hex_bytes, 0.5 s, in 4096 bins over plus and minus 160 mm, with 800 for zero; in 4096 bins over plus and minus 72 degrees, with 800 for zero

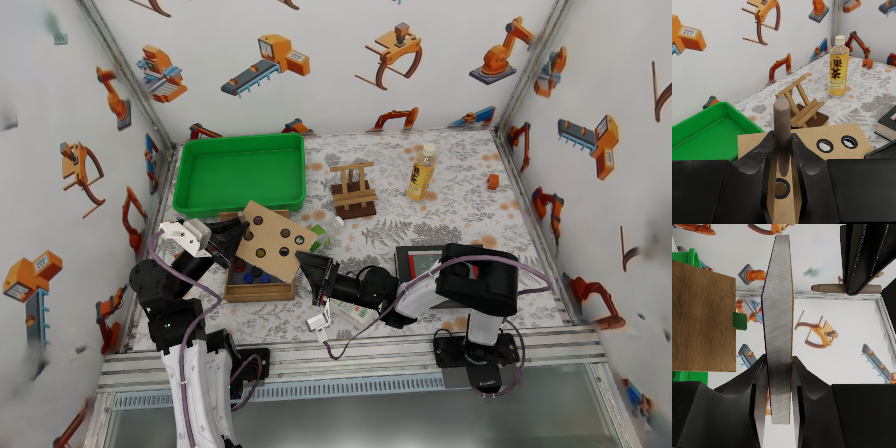R -100 743 366, -96 -17 24, 12 -97 -20, 17. L -208 628 392, 62 -16 77, 78 13 -61, 11. Camera 950, -2 85 52, 100 2 0

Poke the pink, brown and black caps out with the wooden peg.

8F56678298A77D18E9FFF7677D78267F67C87D8F53
